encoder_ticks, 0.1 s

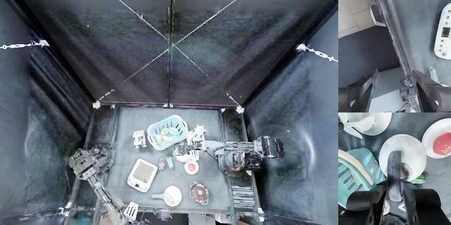R joints -5 -15 32 -7 50 -10, 48 -120 153, 12 37 -92, -97 -16 -19, 16. L joints -49 16 -9 0 84 -32, -327 189 166, 2 1 -100, 94 -34 2, 48. Camera -215 2 1232, 44 0 -90, 3 -100 2
1993,1880,2415,1964,2616,1930,16,1486,2228,1943,2047,3001,1686,48

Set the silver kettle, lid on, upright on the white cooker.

2047,1879,2356,1956,2657,1972,0,1486,2228,1943,2047,3001,1686,48
